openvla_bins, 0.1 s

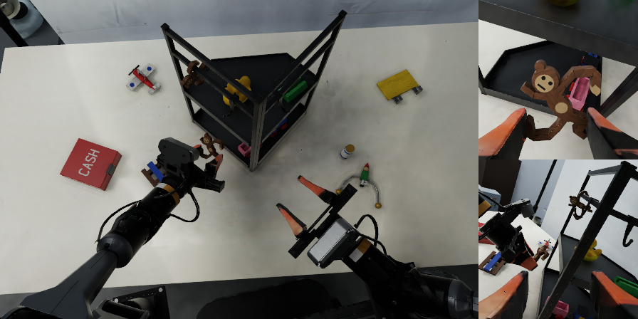R 99 66 628, -71 -64 30, 63 -76 -14, 58. L -73 -10 783, 48 -51 71, 87 38 -31, 52. Camera 874, -1 -31 -95

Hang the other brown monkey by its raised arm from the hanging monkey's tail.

128 128 128 128 128 128 149 125 120 124 132 142 121 117
